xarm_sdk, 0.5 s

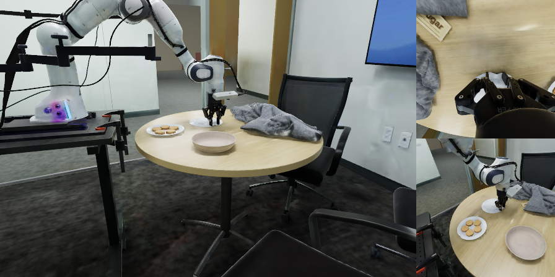R 680 56 16, 0 0 -100, -94 -33 0, 43. Camera 326 -1248 415, 22 91 -34, 97 -24 0
arm.set_servo_cartesian([679.8, 55.8, 16.4, -179.9, 0.1, -70.7])
arm.set_gripper_position(410)

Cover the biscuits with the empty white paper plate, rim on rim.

arm.set_servo_cartesian([671.9, 118.0, 17.2, -180.1, -0.1, -65.1])
arm.set_gripper_position(404)
